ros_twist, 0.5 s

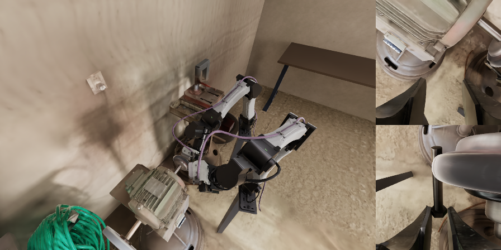R 277 173 1106, 17 64 -75, 95 -31 -4, 14. L 235 334 1266, 79 4 -61, 24 -94 24, 33. Camera 223 581 1834, 14 -66 -73, -98 -21 0

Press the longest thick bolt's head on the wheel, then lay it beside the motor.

right_twist: {linear: {x: -0.010, y: -0.028, z: -0.012}, angular: {x: -0.01, y: 0.01, z: -0.01}}
right_gripper: {position: 0.000}
left_twist: {linear: {x: 0.000, y: 0.000, z: 0.000}, angular: {x: 0.00, y: 0.00, z: 0.00}}
left_gripper: {position: 0.032}
